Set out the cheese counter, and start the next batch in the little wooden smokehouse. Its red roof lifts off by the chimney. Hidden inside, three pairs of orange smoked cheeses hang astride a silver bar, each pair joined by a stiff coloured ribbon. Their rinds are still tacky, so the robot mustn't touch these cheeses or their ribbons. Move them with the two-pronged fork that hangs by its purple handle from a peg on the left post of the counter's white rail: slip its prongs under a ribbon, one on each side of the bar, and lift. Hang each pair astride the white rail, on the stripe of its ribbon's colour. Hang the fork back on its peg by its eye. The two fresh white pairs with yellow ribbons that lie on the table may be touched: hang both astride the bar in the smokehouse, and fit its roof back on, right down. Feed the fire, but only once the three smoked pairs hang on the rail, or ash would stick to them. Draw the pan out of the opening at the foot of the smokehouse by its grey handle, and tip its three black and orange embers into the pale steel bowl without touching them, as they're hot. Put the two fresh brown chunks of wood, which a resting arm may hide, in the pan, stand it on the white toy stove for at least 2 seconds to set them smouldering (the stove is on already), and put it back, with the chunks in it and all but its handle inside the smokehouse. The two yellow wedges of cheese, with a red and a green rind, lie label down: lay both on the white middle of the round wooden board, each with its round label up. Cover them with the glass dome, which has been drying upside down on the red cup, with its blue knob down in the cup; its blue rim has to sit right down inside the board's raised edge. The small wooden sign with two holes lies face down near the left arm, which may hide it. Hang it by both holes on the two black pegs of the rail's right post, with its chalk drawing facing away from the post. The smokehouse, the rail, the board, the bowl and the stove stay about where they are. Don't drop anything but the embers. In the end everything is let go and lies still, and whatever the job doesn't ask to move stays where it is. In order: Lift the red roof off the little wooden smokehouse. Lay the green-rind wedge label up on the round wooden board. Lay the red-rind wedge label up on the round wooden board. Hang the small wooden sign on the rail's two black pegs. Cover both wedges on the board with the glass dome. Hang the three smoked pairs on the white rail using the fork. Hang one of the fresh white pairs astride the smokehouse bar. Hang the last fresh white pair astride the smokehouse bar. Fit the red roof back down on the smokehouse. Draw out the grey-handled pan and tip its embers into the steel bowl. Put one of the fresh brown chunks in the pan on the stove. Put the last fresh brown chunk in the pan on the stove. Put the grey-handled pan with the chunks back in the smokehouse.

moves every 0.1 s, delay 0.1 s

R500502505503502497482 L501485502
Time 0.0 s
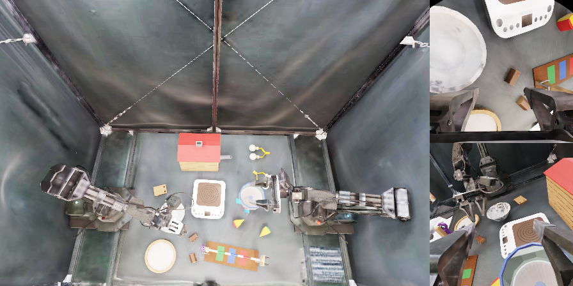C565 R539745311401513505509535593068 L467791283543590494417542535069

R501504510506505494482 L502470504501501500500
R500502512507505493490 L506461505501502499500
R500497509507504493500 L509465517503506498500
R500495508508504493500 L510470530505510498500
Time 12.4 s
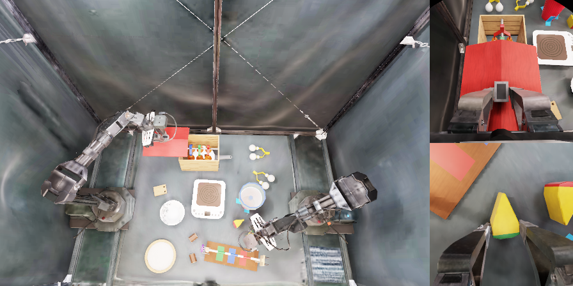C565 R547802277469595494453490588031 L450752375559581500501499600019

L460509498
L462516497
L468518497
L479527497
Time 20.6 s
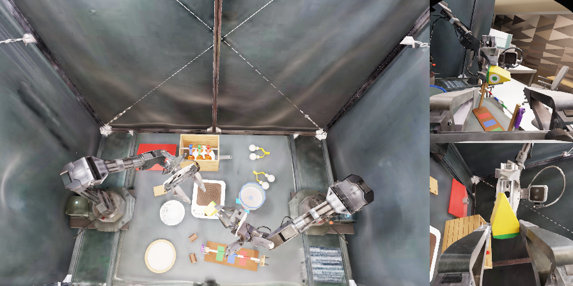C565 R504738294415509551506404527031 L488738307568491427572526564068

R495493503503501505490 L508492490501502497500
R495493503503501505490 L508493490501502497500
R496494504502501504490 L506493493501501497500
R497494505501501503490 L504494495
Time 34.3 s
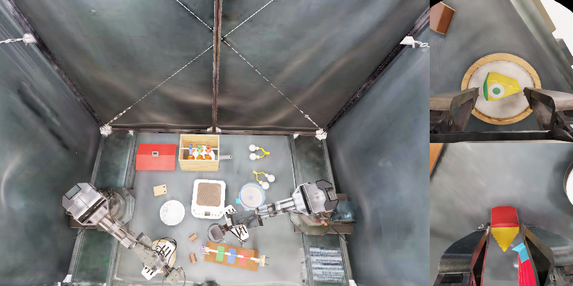C565 R530801289512599506454500589030 L448802254500600501563500578068

R489443494493500509490 L514453503505500492500
R483441491489500516490 L522452505509500487500
R481448490486501519490 L527456506511501483500
R480454489484501520490 L528458505512502482500
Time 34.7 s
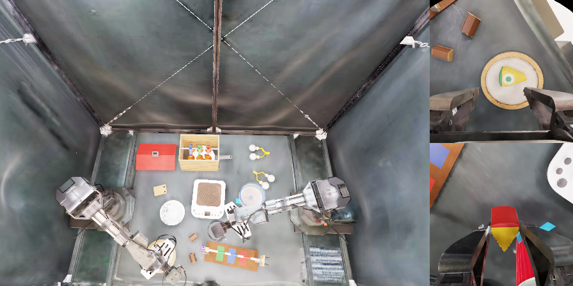C565 R528786288503600498455503589030 L452788257509599508561488578068

R481458489484501520490 L529460506513502481500
R484460489484501519490 L529459506513502481500
R485462489484501519490 L530458506513502481500
R485463490484500519490 L530458506513501481500
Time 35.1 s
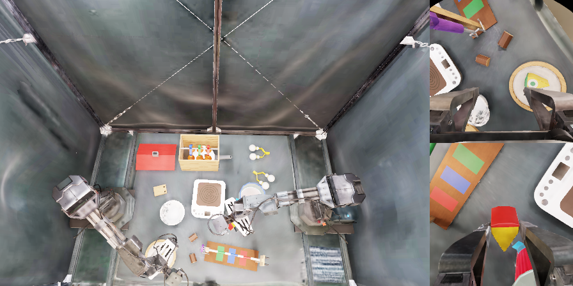C565 R522772285481596480455509589030 L462776261529593523558464573068

R486464491484501519490 L529458506513501481500
R486465491484502519490 L529458506513501480500
R487467491484502519490 L529459506513501480500
R488469492484501519490 L529459505513501481500
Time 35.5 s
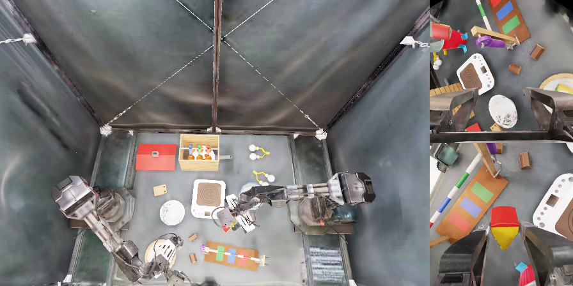C565 R518763283463586466453514587030 L470764265546582536549444566068

R489472494484502518490 L529461504513501481500
R489474496484503517490 L528462504513501482500
R493482497489502512490 L520473500509501487500
R494485498489502512490 L520473500508501487500
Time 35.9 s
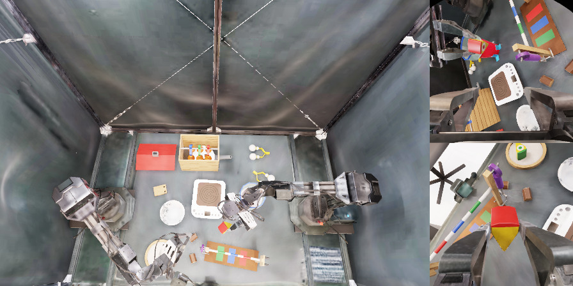C565 R514753281445567451449519584030 L480750269562562547535424555068

R494486498487502514490 L523469501510501484500
R495488499489502511490 L518475500508501487500
R495490502489503511490 L519473502509500487500
R496490502487502514490 L523469503510500485500
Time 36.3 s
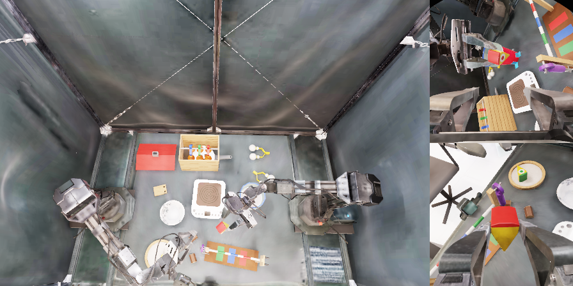C565 R512750280436553444447522582030 L486741270571548552524414546068

R497492502489502511490 L519475502508500487500
R497491502488502511490 L524483509506500489500
R497491501486502513490 L529489514505500491500
R497495500489501509490 L524493512503499493500
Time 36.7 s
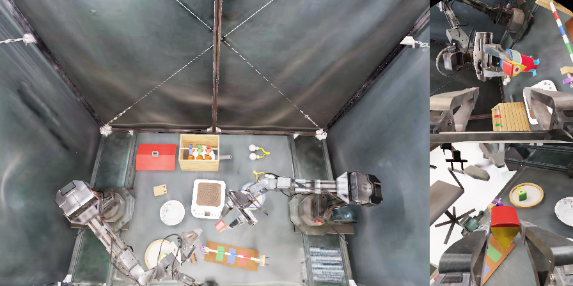C565 R511747281428535440444522580030 L493735273576534555514408537068

R496492501488501510490 L514495505501499496500
R496488503486501513490 L506496497
R496483503485502515490 L504496495
R496482504486502514490 L504497496
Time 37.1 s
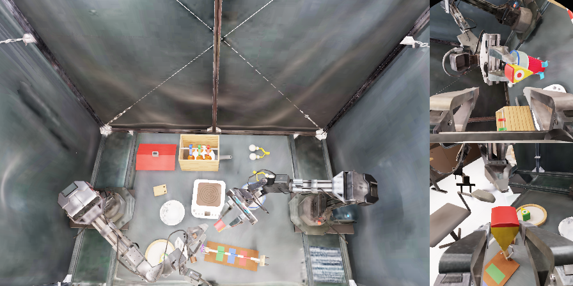C565 R510743281424515437441524577030 L497734276577531557511407536068

R497484502488501511490 L504497496
R497487502490501509490 L502497497
R498490502492501507490 L501498497
R498493502494501506490 L500499498
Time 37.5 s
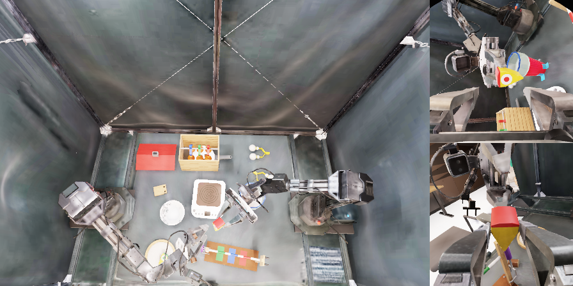C565 R509737282422496437438525575030 L498733275577530556509407536068

R499493502495501506490
R499494501495501505490
R499494501494500505490
R499497500496500504490
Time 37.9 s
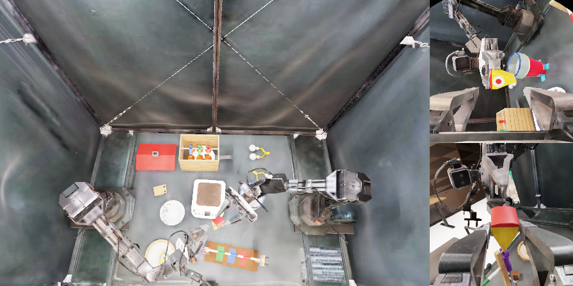C565 R509734283422487439437525574030 L498733275577529556509407536068

R499499499498500502490
hold
R500501498
R500502498
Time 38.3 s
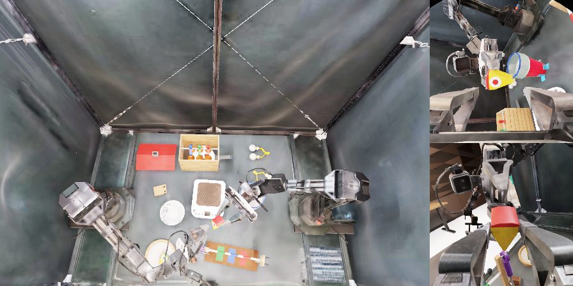C565 R508733283422484439437525574030 L498733275577529556509407536068

R500502498
R500502498
R500502498
hold
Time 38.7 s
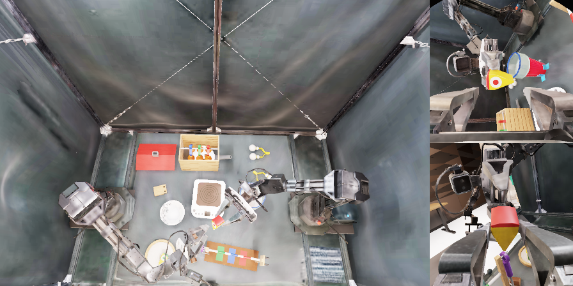C565 R508733283422483439437525573030 L498733275577529556509407536068

hold
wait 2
L507503505
L512505509
L515506511
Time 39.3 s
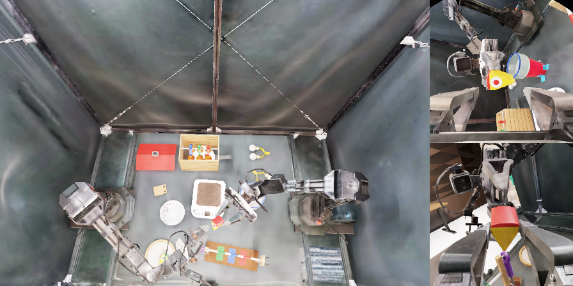C565 R508734283423483439437525573030 L498734275578529556509407536068

L515505515501500501500
L511504512
L509503510
L509503509
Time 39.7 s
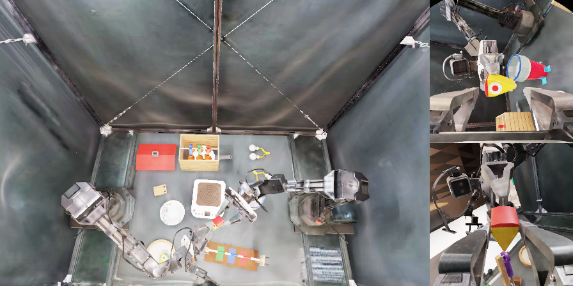C565 R508734283423483439437525573030 L502735278578530555510407536068

L509504510
L509504510
L509503510
L507502509
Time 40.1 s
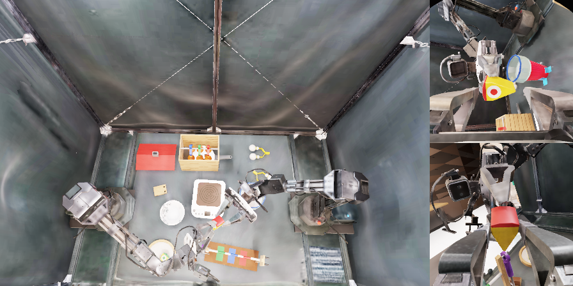C565 R508734283423483439437525573030 L504736279578530555510407536068

L506501507
L504499506
L503499505
L503499505
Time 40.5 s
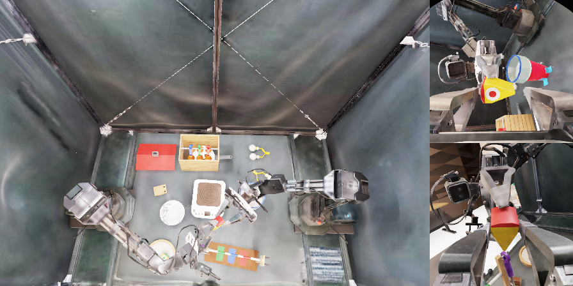C565 R508734283423483439437525573030 L505737280578530555510407535068

L503499505
L502498504
L501499502
hold
hold
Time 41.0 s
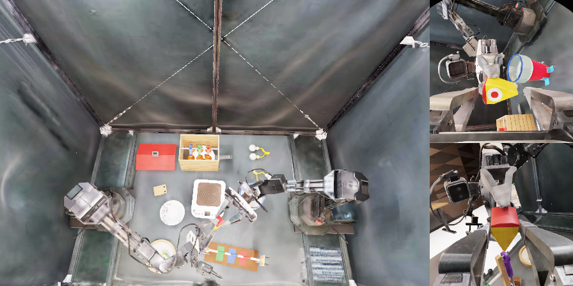C565 R508734283423483439437525573030 L506737281578530556510407535068

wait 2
L500500500500499500469
L500500500500500500469
L500501500500500500481
L499501500500500500486
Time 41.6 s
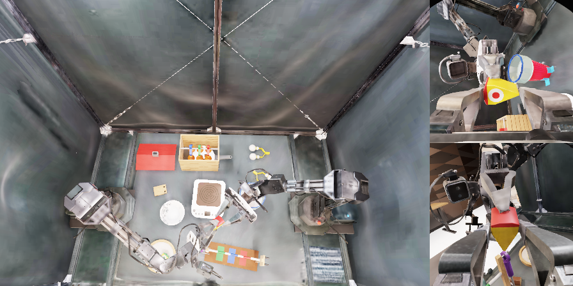C565 R508734283423484439437525573030 L506736281578529556510407535051

L499501500500500500486
L499501500500500500486
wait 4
R500499500499500500526
R500499500499500500526
R500500500500500500518
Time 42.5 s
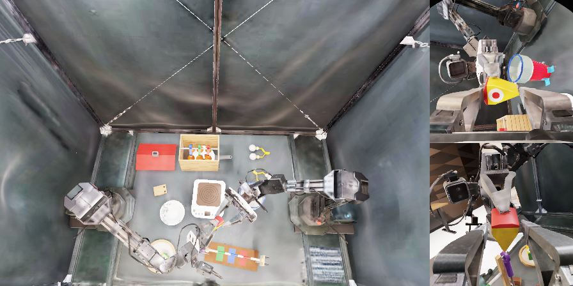C565 R508734283423483439437525573044 L506737281578529556510407535051

hold
hold
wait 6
R507505507500501498500 L487500492498500502490
R514510514501502496500 L475501484496500504490
